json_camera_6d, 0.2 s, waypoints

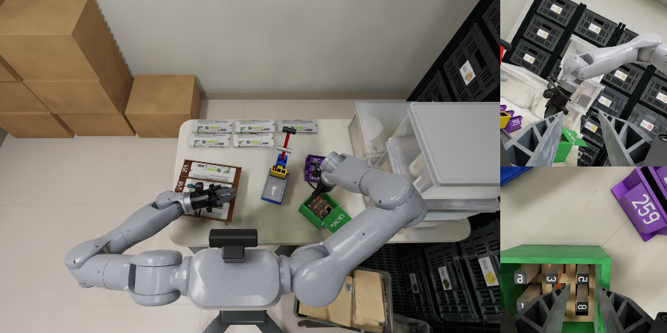R 310 115 1204, 1 45 89, 73 -61 30, 24. L -60 101 1013, 97 -21 -9, 4 52 -85, 33. Camera 1212, 1 -48 -88
{"right": {"position": [0.310, 0.115, 1.204], "rotation": [-0.685, -0.647, 0.335, 0.729, -0.613, 0.304], "gripper": 0.024}, "left": {"position": [-0.060, 0.101, 1.013], "rotation": [-0.227, -0.825, -0.517, 0.040, 0.523, -0.852], "gripper": 0.033}}

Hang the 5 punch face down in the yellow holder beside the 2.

{"right": {"position": [0.309, 0.117, 1.207], "rotation": [-0.687, -0.646, 0.334, 0.727, -0.616, 0.304], "gripper": 0.023}, "left": {"position": [-0.060, 0.101, 1.013], "rotation": [-0.227, -0.824, -0.518, 0.039, 0.524, -0.851], "gripper": 0.034}}
